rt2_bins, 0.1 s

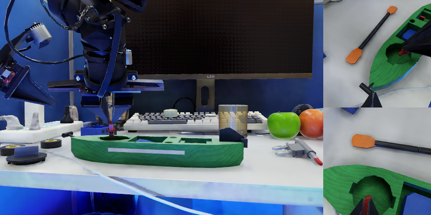R 391 72 73, 67 9 -74, 14 -99 1, 5. L 399 179 104, 41 -74 -53, -88 -48 0, 0. Camera -33 -16 111, 100 0 -4, 0 -100 0

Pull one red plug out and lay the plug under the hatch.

0 131 129 124 128 128 129 255 128 128 128 127 128 128 255
